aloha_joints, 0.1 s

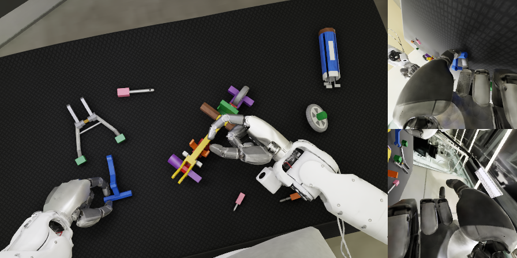R joints 16 -43 46 105 -62 -10 8, 398 -15 187, 4 100 4, -96 3 26, 12, tips -39 -86 192, -37 -104 192, -20 -77 100, 0 -78 94, 18 -84 82. L joints 104 -64 -63 103 -63 -26 1, 356 245 21, -9 -50 -86, 97 15 -19, 11, tips -40 86 190, -39 105 190, -22 77 101, -3 78 96, 16 84 85. Camera 239 62 940, 25 -6 -97, -24 -97 0
[1.808, -1.112, -1.104, 1.800, -1.103, -0.459, 0.016, 0.11, -0.040, 0.086, 0.190, -0.039, 0.105, 0.190, -0.022, 0.077, 0.101, -0.003, 0.078, 0.096, 0.016, 0.084, 0.085, 0.277, -0.749, 0.809, 1.827, -1.089, -0.169, 0.135, 0.13, -0.039, -0.086, 0.192, -0.037, -0.104, 0.192, -0.020, -0.077, 0.100, 0.000, -0.078, 0.094, 0.018, -0.084, 0.082]

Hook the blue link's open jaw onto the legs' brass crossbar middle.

[1.863, -1.146, -1.121, 1.834, -1.122, -0.427, -0.001, 0.00, -0.040, 0.086, 0.190, -0.039, 0.105, 0.190, -0.022, 0.077, 0.101, -0.003, 0.078, 0.096, 0.016, 0.084, 0.085, 0.277, -0.749, 0.809, 1.827, -1.089, -0.169, 0.135, 0.15, -0.039, -0.087, 0.192, -0.037, -0.104, 0.192, -0.020, -0.077, 0.100, 0.000, -0.078, 0.094, 0.018, -0.084, 0.082]
